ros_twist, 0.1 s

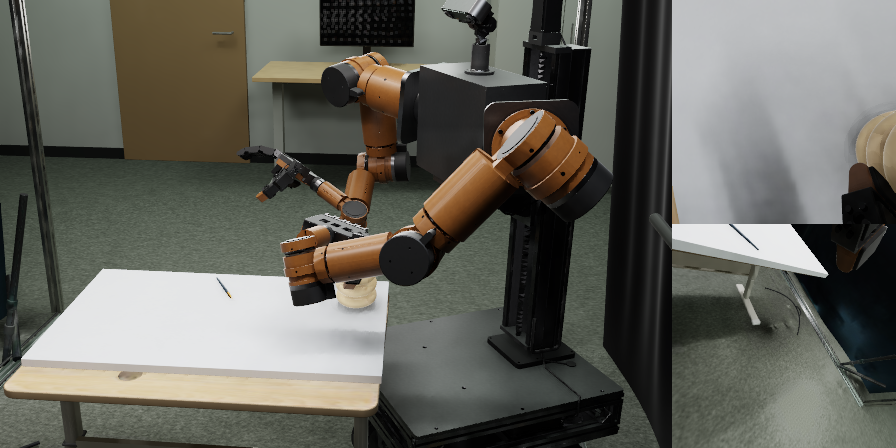R 336 -546 161, 79 2 -61, -1 100 2, 150, tips -94 -46 167, -184 -207 115, -160 -231 111, -38 -91 42, -19 -109 35. L 257 -2 82, 4 7 -100, -10 -99 -8, 78, tips -85 63 156, -139 163 138, -101 171 147, -37 91 43, -18 109 35. Camera 906 1673 879, -32 -88 -34, -94 35 0

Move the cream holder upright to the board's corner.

right_twist: {linear: {x: 0.000, y: 0.000, z: 0.000}, angular: {x: 0.00, y: 0.00, z: 0.00}}
right_gripper: {position: 0.150}
right_thumb: {thumb_x: 0.000, thumb_y: 0.000, thumb_z: 0.000}
right_index: {index_x: 0.000, index_y: 0.000, index_z: 0.000}
right_middle: {middle_x: 0.000, middle_y: 0.000, middle_z: 0.000}
right_ring: {ring_x: 0.000, ring_y: 0.000, ring_z: 0.000}
right_little: {little_x: 0.000, little_y: 0.000, little_z: 0.000}
left_twist: {linear: {x: -0.002, y: -0.002, z: 0.057}, angular: {x: 0.00, y: 0.00, z: 0.00}}
left_gripper: {position: 0.075}
left_thumb: {thumb_x: 0.000, thumb_y: 0.000, thumb_z: 0.000}
left_index: {index_x: 0.000, index_y: 0.000, index_z: 0.000}
left_middle: {middle_x: 0.000, middle_y: 0.000, middle_z: 0.000}
left_ring: {ring_x: 0.000, ring_y: 0.000, ring_z: 0.000}
left_little: {little_x: 0.000, little_y: 0.000, little_z: 0.000}
